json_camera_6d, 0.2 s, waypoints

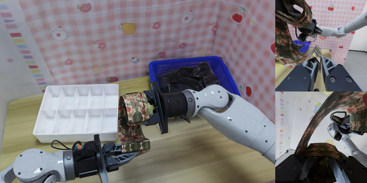R -23 48 567, -95 9 -30, 19 93 -32, 33. L -13 174 608, 95 -10 30, 28 69 -66, 4. Camera 800, 0 -63 -78
{"right": {"position": [-0.023, 0.048, 0.567], "rotation": [-0.248, 0.360, 0.899, 0.190, 0.928, -0.320], "gripper": 0.033}, "left": {"position": [-0.013, 0.174, 0.608], "rotation": [0.141, -0.713, -0.687, 0.282, 0.694, -0.662], "gripper": 0.004}}

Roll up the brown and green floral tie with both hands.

{"right": {"position": [-0.025, 0.056, 0.578], "rotation": [-0.255, 0.358, 0.898, 0.193, 0.929, -0.316], "gripper": 0.034}, "left": {"position": [0.000, 0.157, 0.568], "rotation": [0.126, -0.744, -0.656, 0.287, 0.661, -0.693], "gripper": 0.000}}
